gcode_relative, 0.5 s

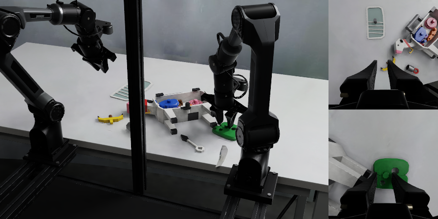R 249 -186 35, 17 -8 -98, -41 -91 0, 31. L 237 223 183, 45 -13 -88, -29 -96 0, 22. Camera -943 -322 740, 84 24 -49, 27 -96 0

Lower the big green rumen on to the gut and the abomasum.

T1 G91 G1 X-0.5 Y-0.6 Z-0.9 A0.0 B0.0 C0.0 S31.2
T2 G91 G1 X0.0 Y0.0 Z0.0 A0.0 B0.0 C0.0 S22.2
